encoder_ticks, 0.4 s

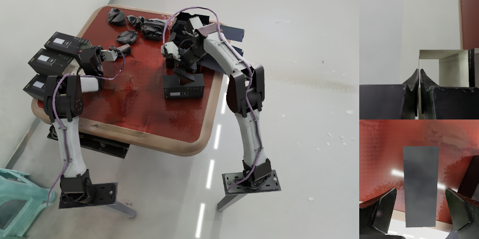R joints 20 130 125 -66 -34 -64, 446 -76 147, 5 62 -78, 100 -3 5, 87. L joints -3 138 87 53 -16 92, 647 361 163, 97 23 2, 2 3 -100, 2. Camera -166 -35 861, 48 -2 -88, -8 -100 -2
2273,3532,3472,1293,1655,1320,87,2018,3621,3037,2646,1869,3089,2

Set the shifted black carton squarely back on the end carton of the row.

2273,3532,3472,1293,1655,1320,87,2040,3633,3060,2628,1916,3090,0
